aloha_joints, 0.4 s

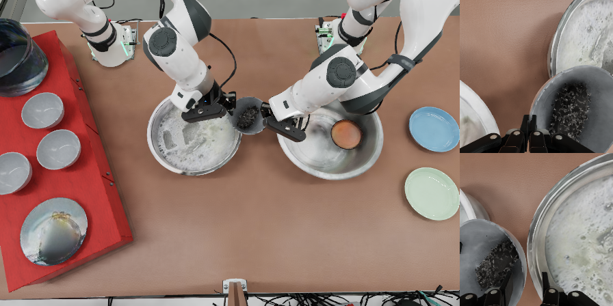R joints 44 13 2 -112 21 140 32, 433 -12 243, 2 36 -93, 1 -93 -36, 36. L joints -146 -33 104 -116 16 129 -27, 459 129 224, -13 -33 -94, -32 -88 35, 5. Camera 850 1 1046, -33 0 -95, 2 100 -1
[-2.548, -0.569, 1.821, -2.018, 0.279, 2.259, -0.471, 0.06, 0.764, 0.219, 0.039, -1.959, 0.368, 2.437, 0.552, 0.41]

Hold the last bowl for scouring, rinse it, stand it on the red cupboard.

[-2.548, -0.569, 1.821, -2.018, 0.279, 2.259, -0.471, 0.00, 0.769, 0.271, 0.045, -1.925, 0.360, 2.457, 0.554, 0.41]
